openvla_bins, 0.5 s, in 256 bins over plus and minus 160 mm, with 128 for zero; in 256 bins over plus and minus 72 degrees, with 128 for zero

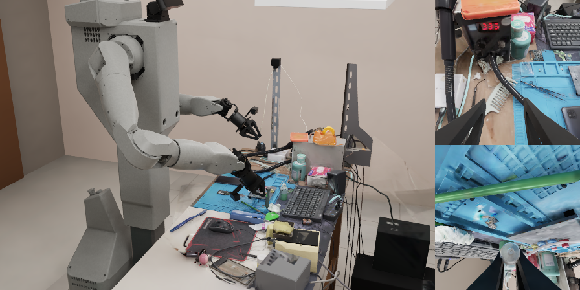R 179 196 1930, 54 66 53, -43 -32 84, 13. L 186 -40 2233, 75 65 -9, -38 32 -87, 44. Camera 894, 0 -94 -34

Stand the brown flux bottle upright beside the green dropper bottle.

125 109 119 152 153 138 21 128 128 128 128 128 128 123
